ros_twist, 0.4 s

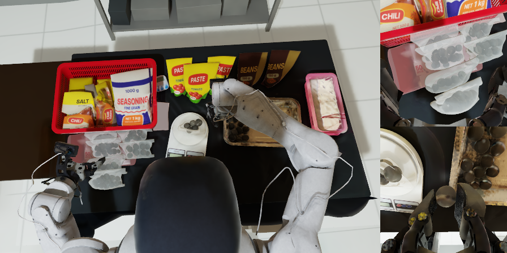R 496 -156 128, 8 -1 -100, 0 -100 1, 25. L 355 349 195, 79 -22 -57, -25 -97 3, 120. Camera 75 -24 1262, 32 0 -95, -5 -100 -2

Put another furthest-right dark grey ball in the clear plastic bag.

right_twist: {linear: {x: -0.002, y: 0.225, z: -0.003}, angular: {x: 0.00, y: 0.03, z: 0.00}}
right_gripper: {position: 0.022}
left_twist: {linear: {x: 0.000, y: 0.000, z: 0.000}, angular: {x: 0.00, y: 0.00, z: 0.00}}
left_gripper: {position: 0.120}
